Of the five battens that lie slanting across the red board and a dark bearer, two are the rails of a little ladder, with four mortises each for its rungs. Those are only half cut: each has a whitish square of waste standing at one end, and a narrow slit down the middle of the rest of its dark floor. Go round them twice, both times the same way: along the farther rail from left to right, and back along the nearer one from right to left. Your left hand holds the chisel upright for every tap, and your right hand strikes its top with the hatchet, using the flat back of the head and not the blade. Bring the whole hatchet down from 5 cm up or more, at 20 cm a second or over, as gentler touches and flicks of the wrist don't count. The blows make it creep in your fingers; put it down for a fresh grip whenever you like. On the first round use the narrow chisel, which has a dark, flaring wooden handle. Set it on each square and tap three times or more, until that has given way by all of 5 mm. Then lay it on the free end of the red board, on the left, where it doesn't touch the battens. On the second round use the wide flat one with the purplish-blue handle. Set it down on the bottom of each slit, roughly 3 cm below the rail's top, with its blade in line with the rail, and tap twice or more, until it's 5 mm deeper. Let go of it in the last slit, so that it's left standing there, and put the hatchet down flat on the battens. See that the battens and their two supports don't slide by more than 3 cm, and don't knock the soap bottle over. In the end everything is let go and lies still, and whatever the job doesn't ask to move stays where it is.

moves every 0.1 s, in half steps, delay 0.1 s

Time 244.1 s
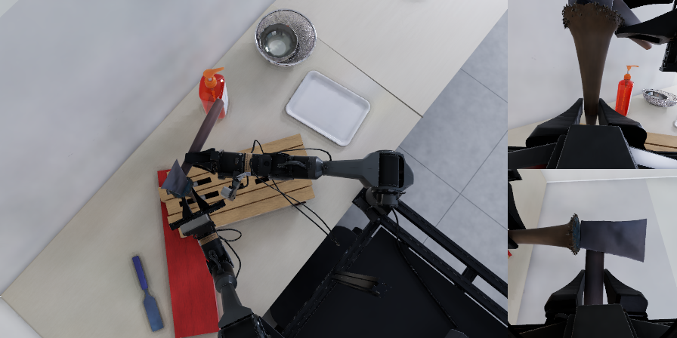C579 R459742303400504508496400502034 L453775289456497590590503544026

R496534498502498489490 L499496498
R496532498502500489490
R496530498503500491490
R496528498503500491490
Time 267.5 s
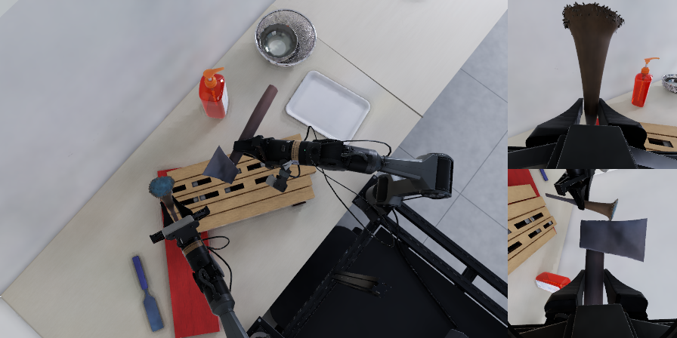C579 R491736309408536516464407505034 L443760279447517583584519550026

R483492499492502510490 L488498496494498502490
R483488499492502513490 L492494498
R481484501494502513490 L493488500
R481482501494500513490 L494484502
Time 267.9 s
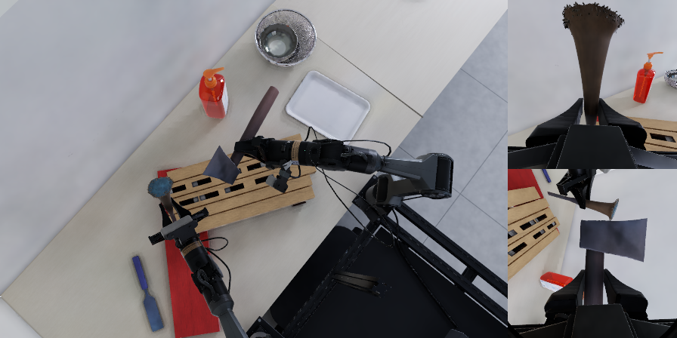C579 R491738309409539516462408508034 L442762278447521582584521550026

R481480501496500515490 L494482502
R479478502496500515490 L494482502
R479478502497502517490 L495482503
R481476503498502516490 L495484503
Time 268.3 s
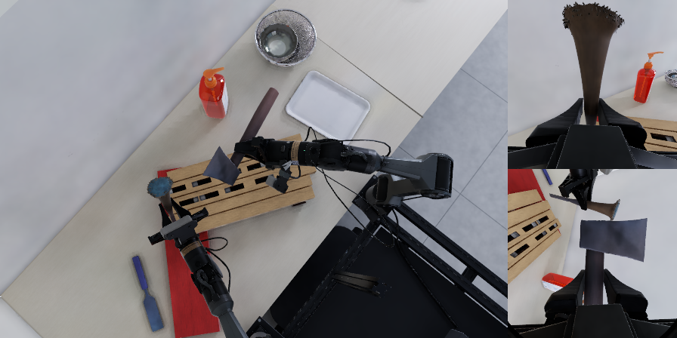C579 R491739308409540515461408509034 L442761278446521582584521550026

R485474503498502516490 L497490502
R491476501501500512490
R496482501501500509490
R497488499
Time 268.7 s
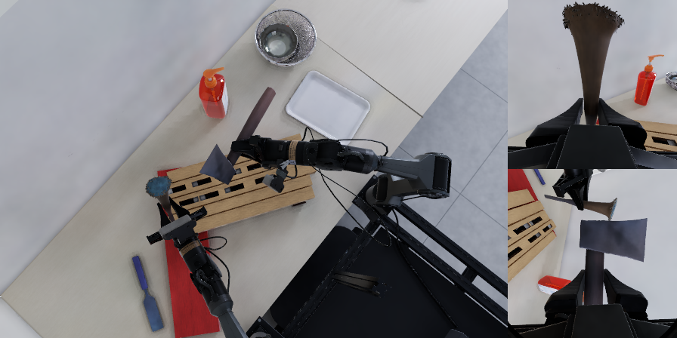C579 R489737309408535515466407511034 L441759279446519582584521550026

R500494500
hold
R494528499487502492490 L489528488488496496490
R489558498474506483490 L480554477475494495490
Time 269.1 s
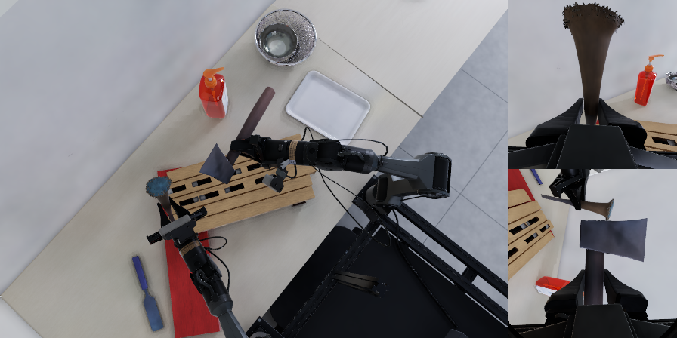C579 R489736309407534515467406511034 L441759279446519582584522550026

R486584497464510476490 L474574465464494493490
R487602494457512468490 L474586457462494490490
R492608491456512467490 L477592455461494488490
R497606488456512467490 L482594452459496486490
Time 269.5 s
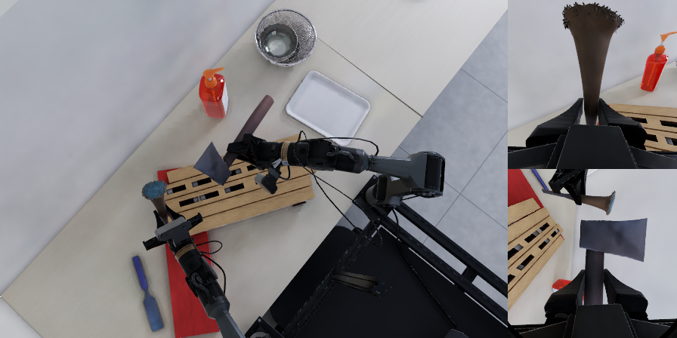C579 R486747309412545514459413528034 L437767273444533576583527549026

R502600484457514468490 L487600448457498486490
R506600484456516467490 L491606443457498483490
R510602483456518467490 L496606440456498481490
R514604481457518464490 L499604438456500481490
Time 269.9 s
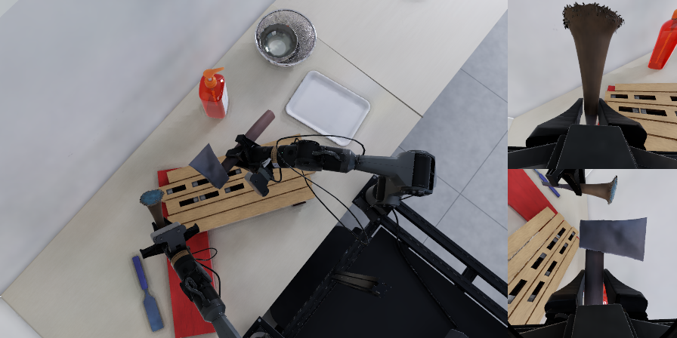C579 R485761307420560510452428549034 L434778265445550567583532545026

R518604481458520463490 L504600435455502480490
R523604480457520461490 L508598432457502478490
R529602478459522460490 L515596430457504476490
R532600476459522460490 L521596428459504472490
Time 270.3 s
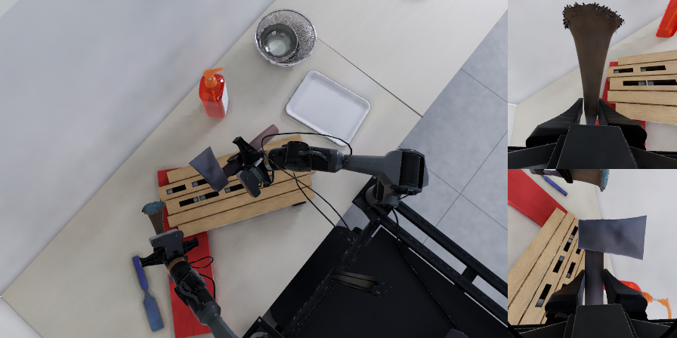C579 R486774305431572505449447568033 L434789255450567554586535536026

R538598474461524459490 L528592426460504469490
R542598472461524456490 L534590424462506468490
R548598470461524456490 L540584423462506465490
R551598468462524454490 L546582421464506464490
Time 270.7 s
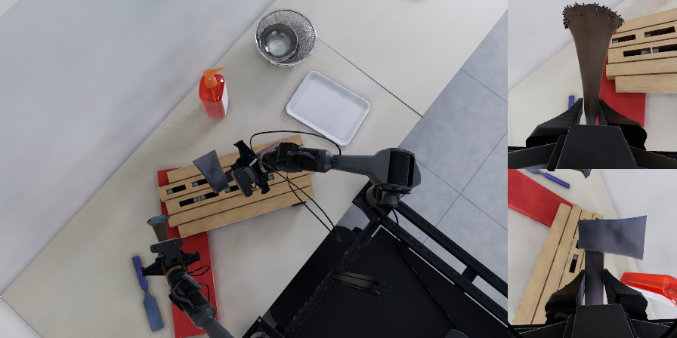C579 R488786303443582499453468582033 L436799244460582541591531528026

R554594466462524454490 L553578421464508461490
R560590467463524452490 L557572423467508462490
R554570473473518460490 L549558443476506468490
R553554474479512466490 L549550451480506470490
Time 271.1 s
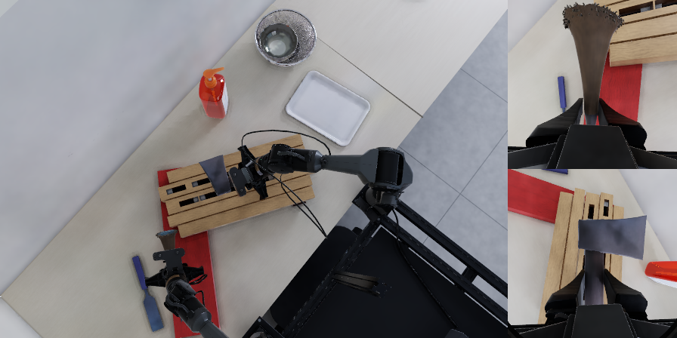C579 R491797300455589493462488592033 L441807233473592528596522520026

R549544477482508469490 L549544455483506471490
R549542477483506471490 L549542455482506469490
R549542477483506471490 L549540458483504471490
R549536479487504473490 L542536469486502476490
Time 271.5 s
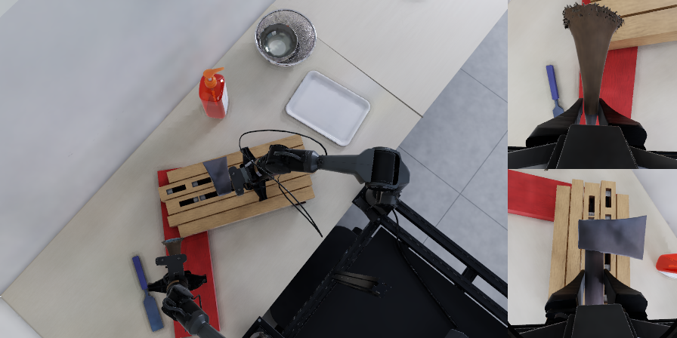C579 R492800299459591491467494594033 L444810227483596522598514515026

R547532480488502475490 L538532474490502478490
R545528482489500476490 L537530475491502479490
R545528482489498476490 L540530473490504478490
R545528482489500476490 L542530472490504478490
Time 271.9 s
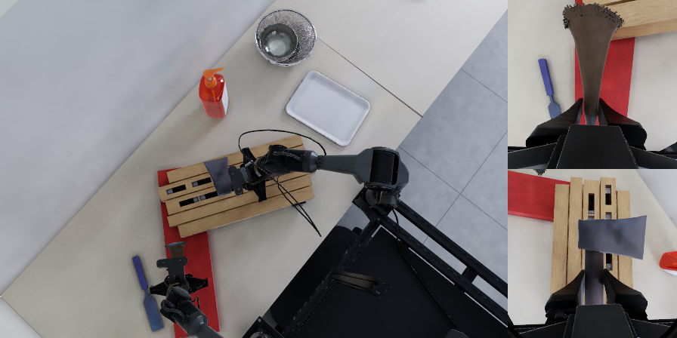C579 R493801299460591490468496595033 L446811225487597519598510514026

R545530482489500476490 L543530474489504476490
R542526484491500479490 L539530476490502478490
R534522487493498483490 L537528480491500479490
R525514491496498486490 L535526484492500481490
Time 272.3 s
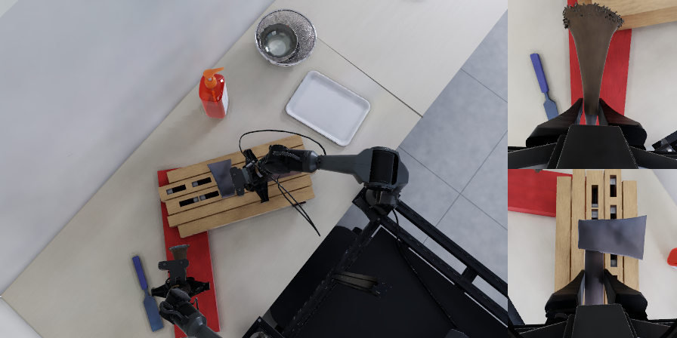C579 R496803297465593488469501595033 L448812222492598517599506512026

R516508494497498492490 L533524485493500483490
R506502498 L532524486494500484490
L530524487494500484490
L531524489494500484490
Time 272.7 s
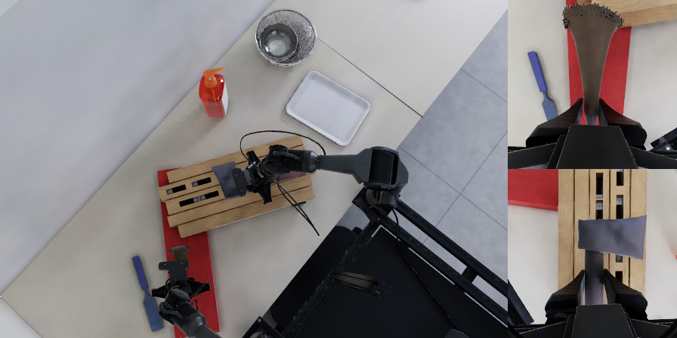C579 R498804297470594486468504595033 L448812222493598516599505512026

L529522490494500484490
L525520491496500486490
L517512493497502492490
L509506496
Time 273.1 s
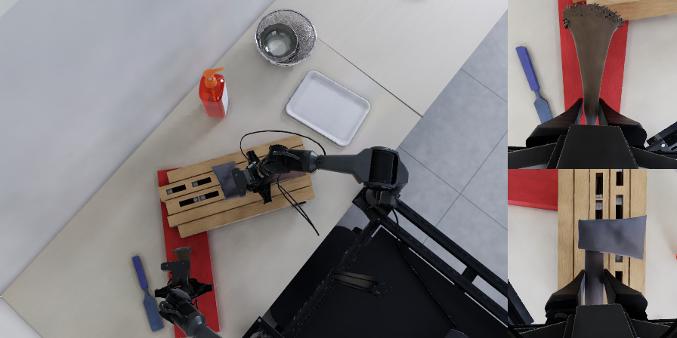C579 R498804297470594486468504595033 L451814221498599514599501513026

hold
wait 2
R500504500 L498504501
R500510500 L498510501
R499522498 L498522501
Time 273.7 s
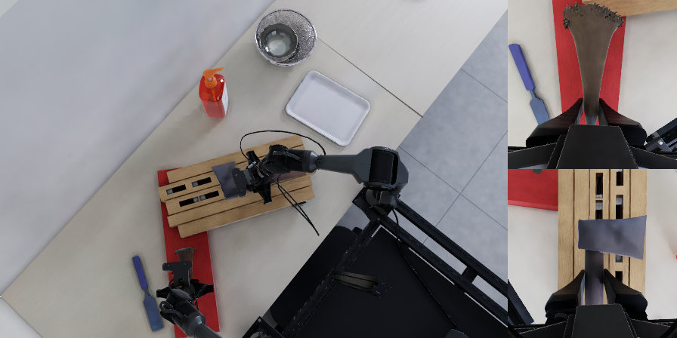C579 R498804297470594486468504595033 L452815220499599514599499512026

R500534500 L497530502
R497542499 L493536504
R496542501 L492536506
R494534502 L493530504
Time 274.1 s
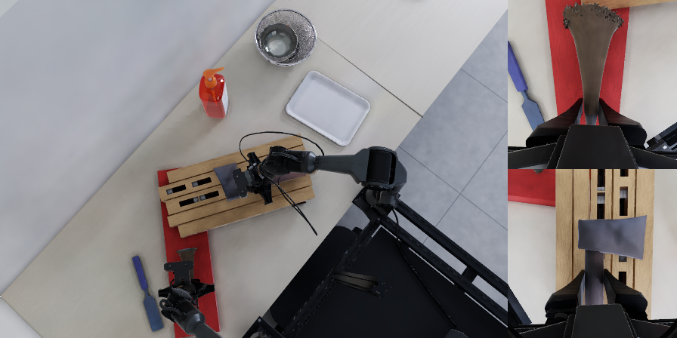C579 R499809296471595485468505595033 L453820220501599513599498512026

R494524502 L493522504501500502490
R494514502 L495512503
R496506501 L495506503
R496506501 L495502503502500503523
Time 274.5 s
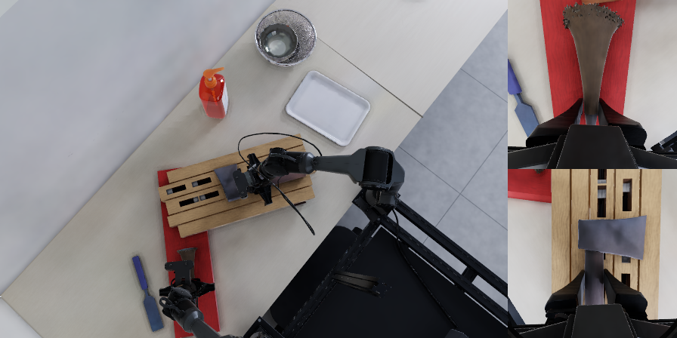C579 R499812296471595485468505595033 L452823220501599513599497512026

R496506501 L495500503502500503523
R494506502 L495500503501500502519
R496506501
R496504501
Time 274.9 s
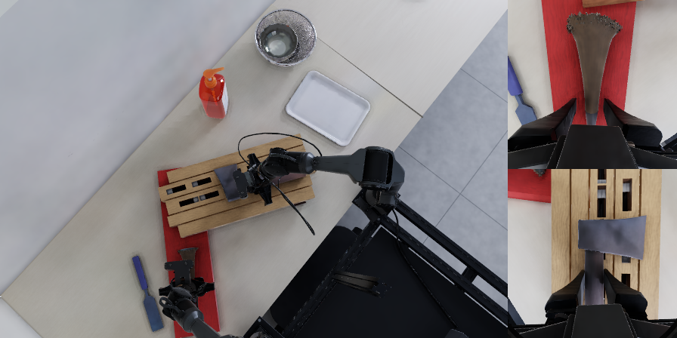C579 R499812296471594485468505595033 L452823221501599514599498512047

R496502501
R496502501
R496500501503500501524
R496500501503500501524
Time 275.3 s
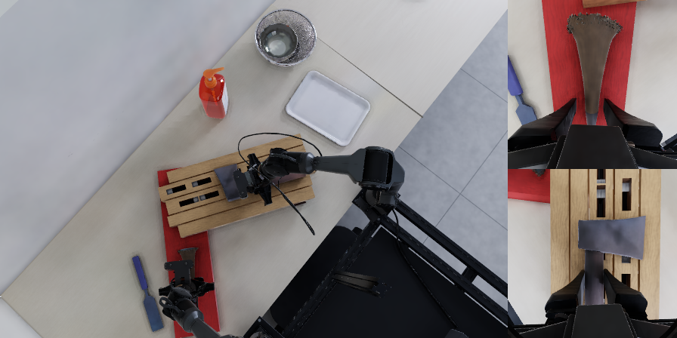C579 R499813296470594486469505595034 L452823221500599514599498512047

R497500499503500501521
R517520496499500491500
R527530494497498485500
R527530494497498485500
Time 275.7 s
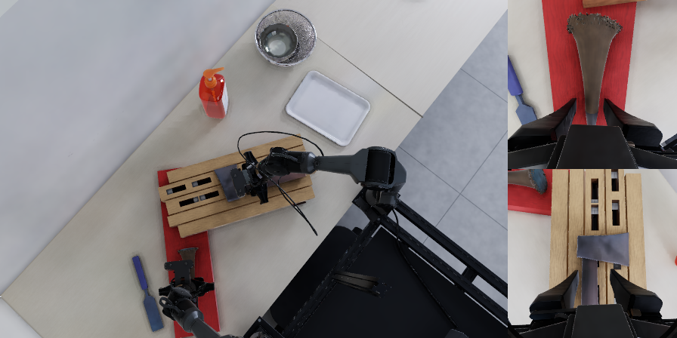C579 R495808297463592488469500595056 L452823221500599514599498512047

R524526496498500487500
R519516497499500488500 L500494500
R511502498500500493500 L500488500
R506472498 L500464500
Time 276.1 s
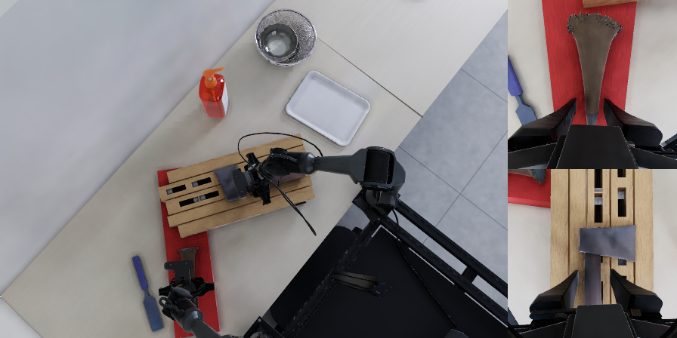C579 R498811297468594487469503595056 L452823221500599514599498512047

R502448499499500498500 L500444500
R500422500 L501422497
R498404501 L501414494
R509408506501504512500 L489424495497496499500
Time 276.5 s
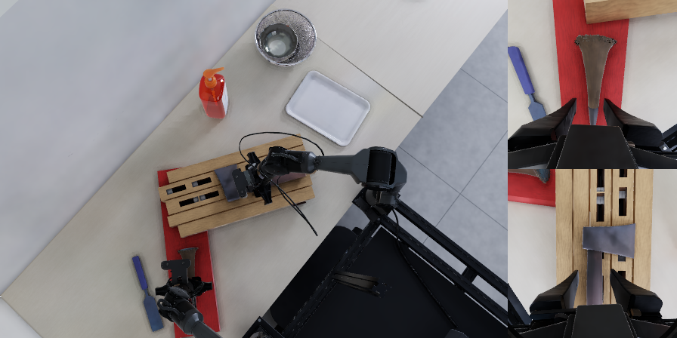C579 R499805296471595486469504595056 L451815222500599515599499512047

R517418508501508516500 L473436496496492501500
R521440510502510518500 L450458497495488503500
R523462513501512516500 L434474499493486504500
R512480514501510512500 L424492498492484503500
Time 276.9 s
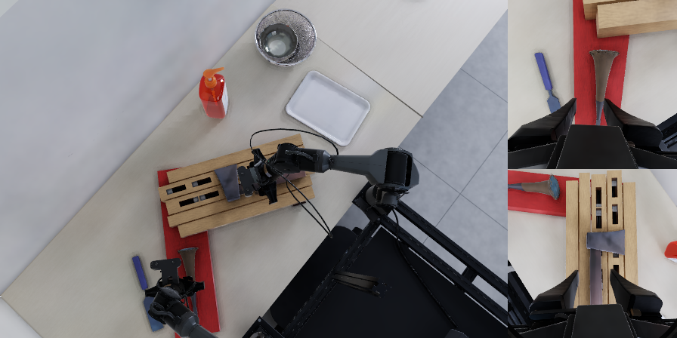C579 R502794296465593487470502596056 L444805223497599514599501516047

R500486514502508511500 L420500496491484501500
R493488512501506509500 L418504492491484501500
R492488510500504507500 L424504491491484501500
R494486509500502507500 L448504491493488500500
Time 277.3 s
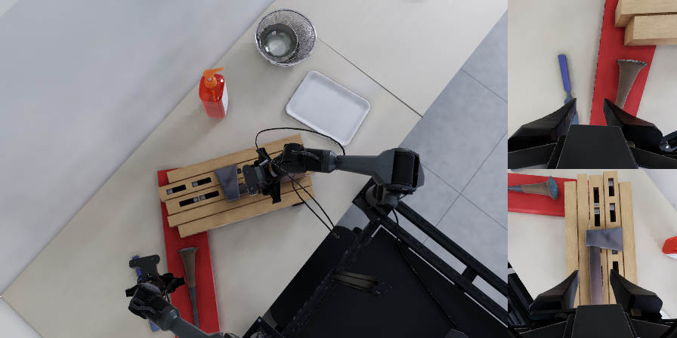C579 R504794297463592488473501596056 L430806223493599511597504524047

R494486509500502507500 L459504489494490499500
R493488507502502506500 L463504488494492499500
R494492502 L464504490496492501500
R497496499 L470502491496492501500
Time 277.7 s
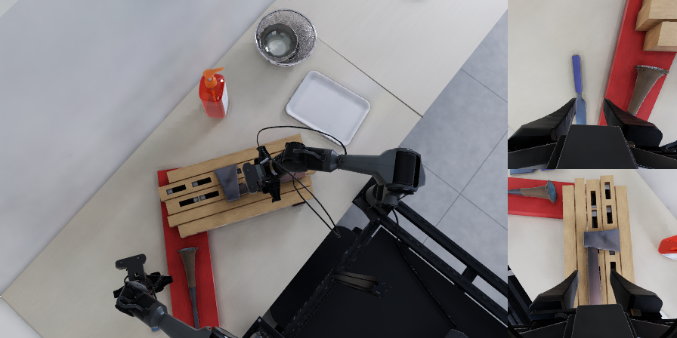C579 R503792298461591489474500597056 L422807223492599508596505529047

L479502490496494501500
L483500490497494499500
L486502490496494498500
L484500491496494498500
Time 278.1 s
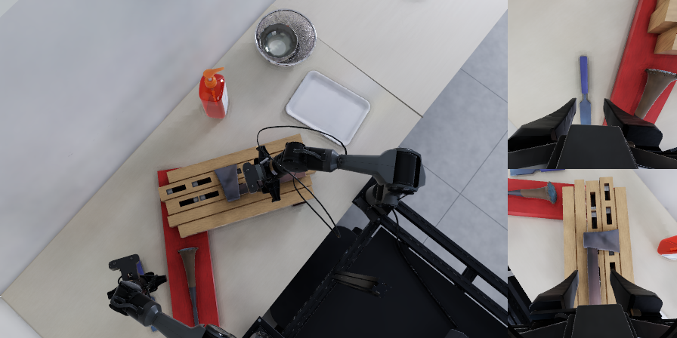C579 R503792298461591489474500597056 L417807222491599507595507531047

L486500493496496498500
L487500492497496499500
L492500491
L497500492
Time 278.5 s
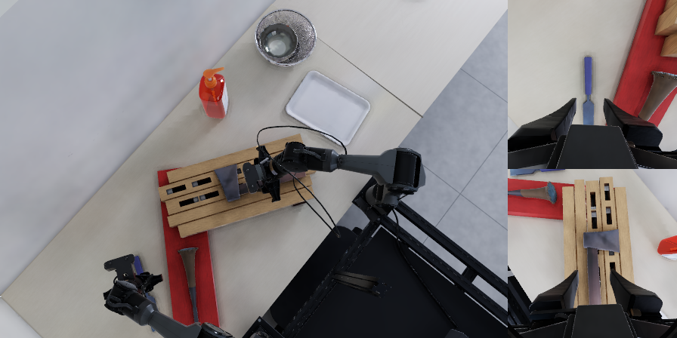C579 R503792298461591489474500597056 L415808222490599506594507533047

L500498493
L501498494
L501498494
L501498494
L502498496
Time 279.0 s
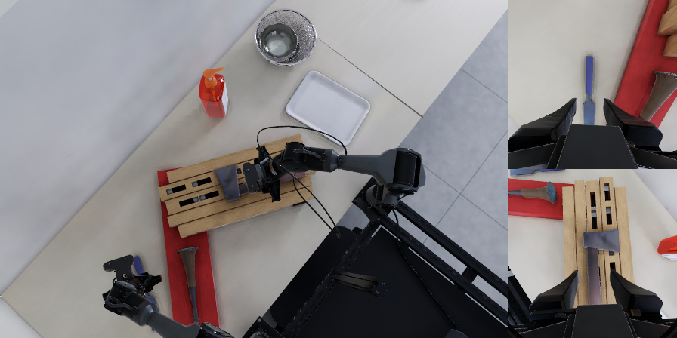C579 R503792298461591489474500597056 L414808221490599506594507533047

hold
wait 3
R494510499 L497508502499500498500
R491518497 L494518502
R481542496498498501500 L488544503496498493500
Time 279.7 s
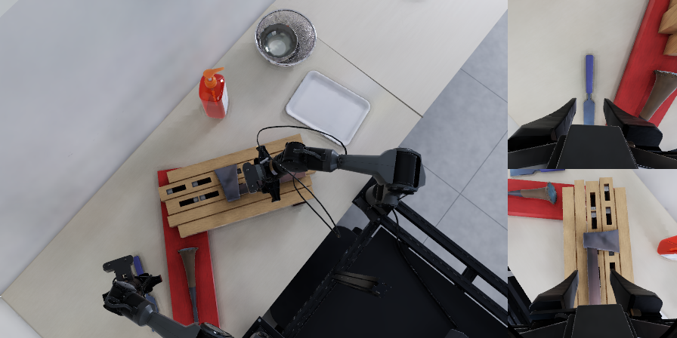C579 R503792298460591490474500597056 L414808221491599505594507534047

R474566491 L483564504493498490500
R475586488 L483578504492500488500
R478592486497498495500 L483582504493500490500
R485584488 L488574503496500493500
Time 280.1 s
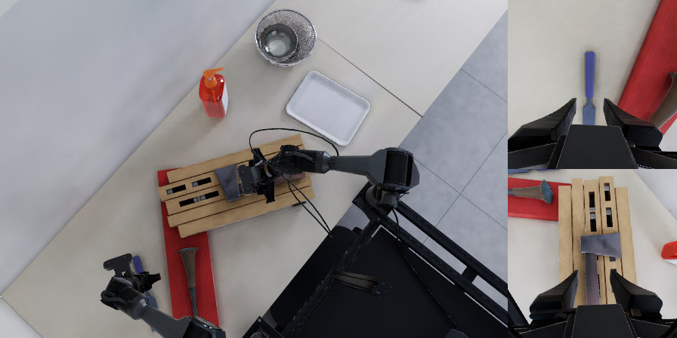C579 R498800298459590490474499596056 L413818221498600501594502534047

R492576491 L487564506
R500566493 L490552507
R503560493 L492546506
R504552495 L496540505
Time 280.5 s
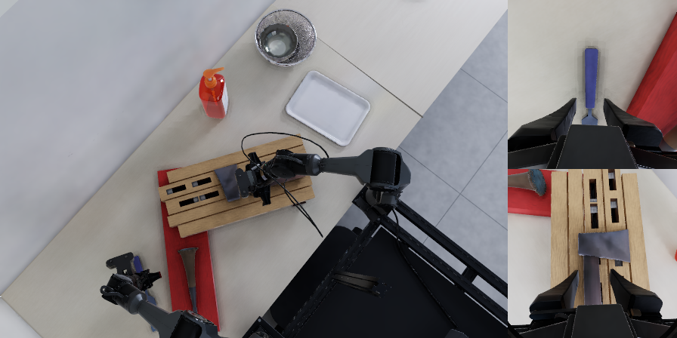C579 R496810297459590489473499596056 L411828221500600499594500535047

R506544494 L502538503
R506534494 L504530502
R507526496 L504522502
R507520496 L504514502
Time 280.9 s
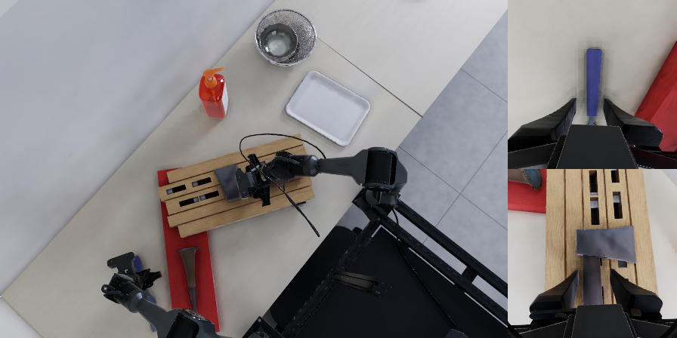C579 R496814297458590489473499596056 L410832221499600500594501535047

R508520494 L507512503
R508520494498498494460 L507510503501502497460
R508518494499498496460 L507510503501502497460
R508516494498500497460 L506510501501502497468
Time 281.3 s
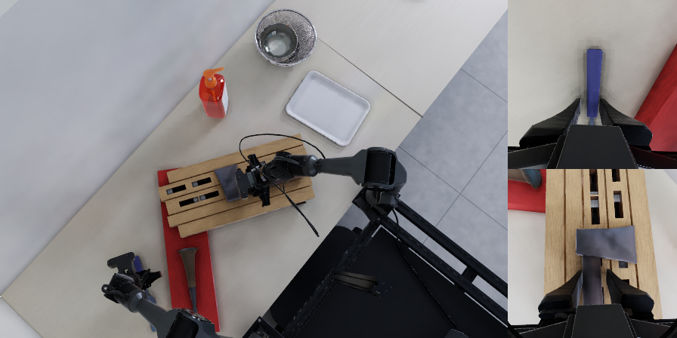C579 R496814296459590489473500596038 L410833221499600500594501535026

R506512498498500497468 L504508502499502498481
R506512501501500497468 L504508502499502498481
R504510499501500497468 L504508502499502498481
R506512498 L503506501
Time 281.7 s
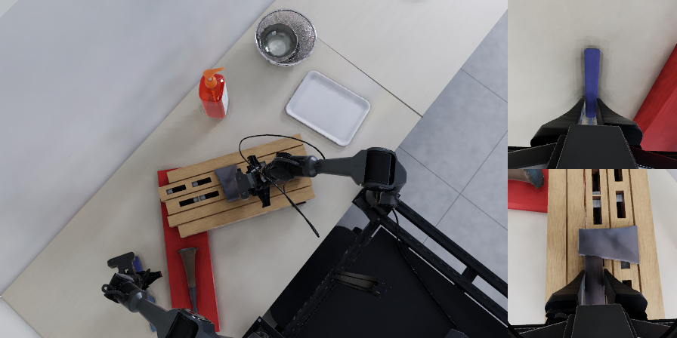C579 R496814296459590488472500596033 L410833221500600500594501535020

R506510501 L502506499
R504500502 L502496499500500500490
R503490501 L502486499
R500466500499500498490 L504462499502500503490
R499442498 L506438498
R497420499 L504418499504500507490
R496398501501500504490 L503402501504500509490
R486392504501500512490 L501414502505500511490
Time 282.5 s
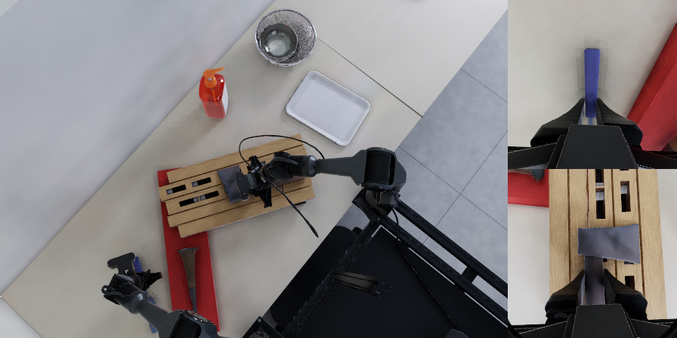C579 R499814295466593487472504596033 L412828221499600500594501535020

R476386507503502519490 L500430500504500509490
R467394508504502524490 L500450500504500507490
R466404511505504526490 L500464500
R468414510504502524490 L500470500
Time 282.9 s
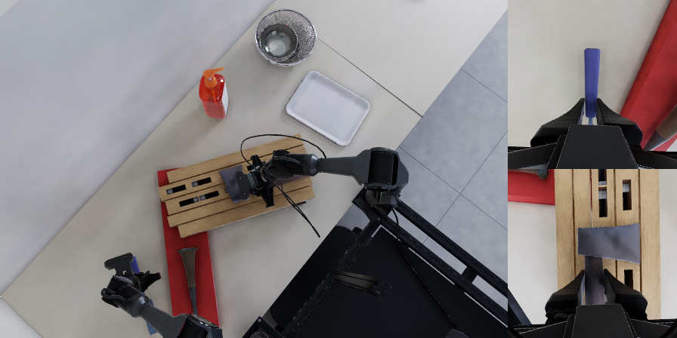C579 R501810295469594486472505596033 L412822221497600501594503534020

R470418508504502524490 L499470498
R468418507504502524490 L499470498
R468418507504502524490 L499470498
R471428507503502522490 L497476499
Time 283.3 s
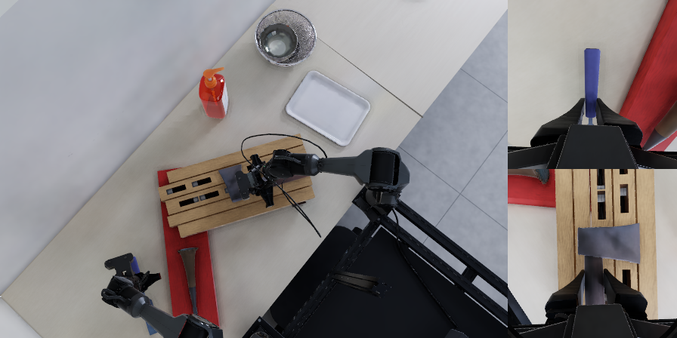C579 R500807295467594487472504596033 L412820221496600501594503534020

R479450504501502516490 L497484499
R491478504500500507490 L498494501
R497496502
hold
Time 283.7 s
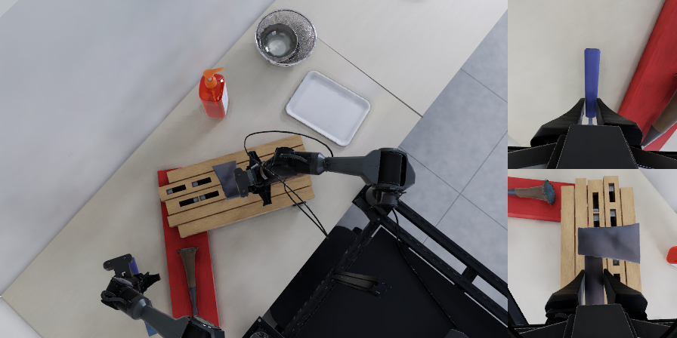C579 R497800296460591488472500596033 L412818221495600502594504534020

hold
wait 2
R498498501501498502490 L493496512502498506490
R495494503505496504490 L486496519505498511490
R489486509511492509490 L475490541511498524490
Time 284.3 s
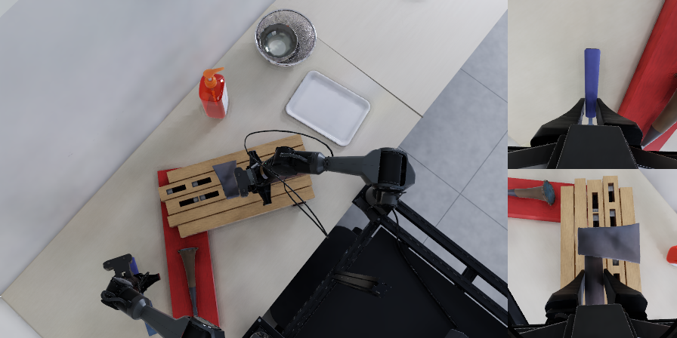C579 R497800296460591488472501596033 L412818221495600502594504535020

R486476514514488514490 L464486558515498533490
R481464518521486520490 L462480576522498540490
R477456523523484523490 L461476582525498544490
R475452524525484527490 L464468582526498543490
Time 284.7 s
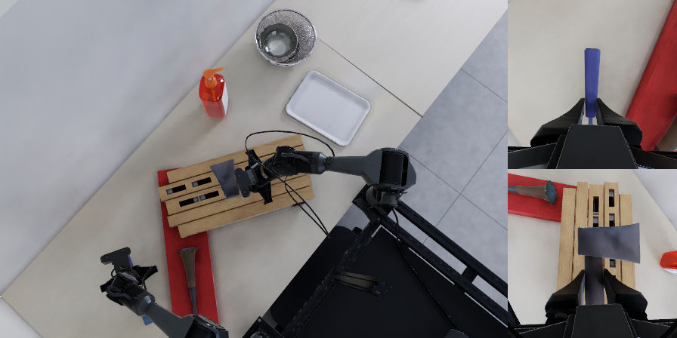C579 R495798297456589490466494594033 L407816229479597511591516537020

R475452524525482527490 L465462584528498542490
R475450524525484527490 L469454583531498539490
R478450524527484525490 L472448581532500541490
R478450524528484524490 L479444579534500540490
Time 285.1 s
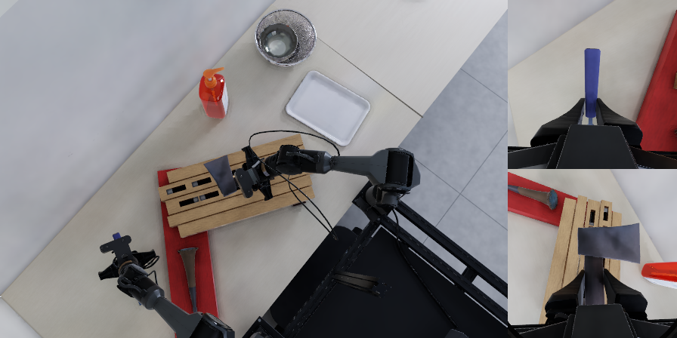C579 R493792300448585494459481589033 L402810242460588524586528542020

R478448524528484524490 L484438580534500537490
R478444524529486526490 L490434579536502536490
R478440524529486529490 L495430578536504536490
R478438524529486529490 L502430578539504537490
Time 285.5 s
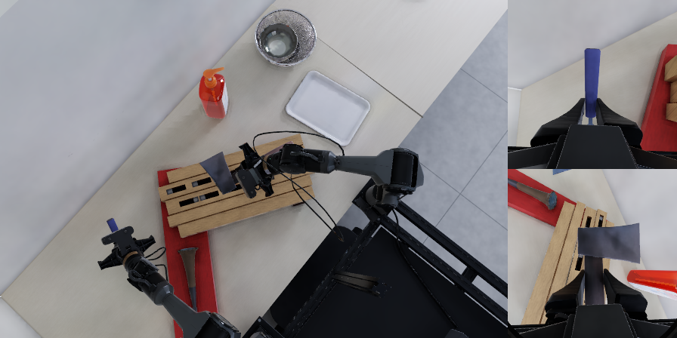C579 R491787302441581498454468583033 L400802253445574538580535549020

R478436524531486528490 L507430579542506534490
R480436523531486528490 L519432579543508532490
R480434523533486528490 L526432579544512530490
R480430523534486530490 L537432576547514527490
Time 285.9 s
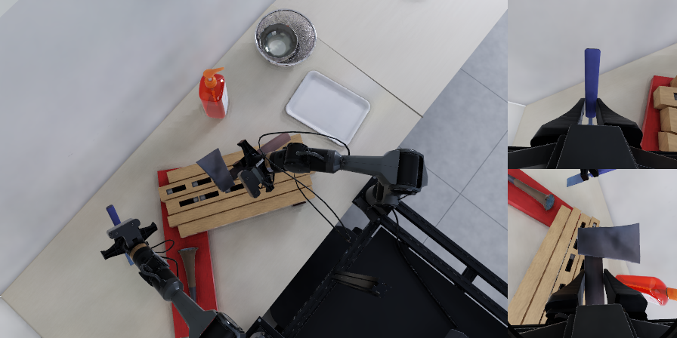C579 R489780304434575502451455574033 L401794264436556552576536554020

R480428523534486530490 L544430576549516523490
R481426522534488530490 L553430573548522521490
R481424522534488530490 L561430570546524518490
R483422521534488530490 L570432564546526515490
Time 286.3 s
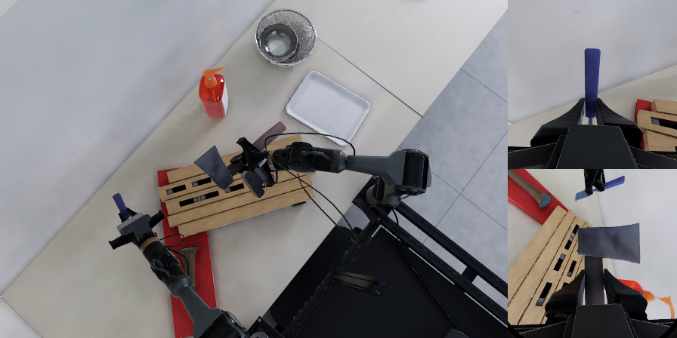C579 R488774306428569506450442564033 L407786275435536567576531557020

R483420521536488532490 L574434561544528512490
R485416520536488532490 L580436555544528509490
R485414520537490533490 L582436551543530507490
R486412519538490532490 L589438546542532505490
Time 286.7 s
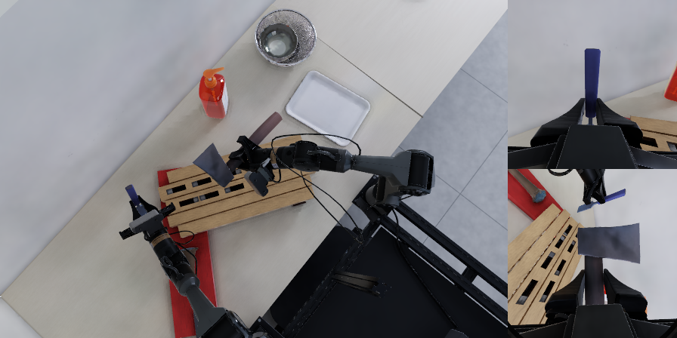C579 R487768308422562509451430552033 L417779283443519580582522553020

R488410518538490532490 L593438541541534504490
R490408517538490532490 L595440535540534502490
R491408516537490533490 L592444530537534502490
R492418513530492530490 L572454521529526500490
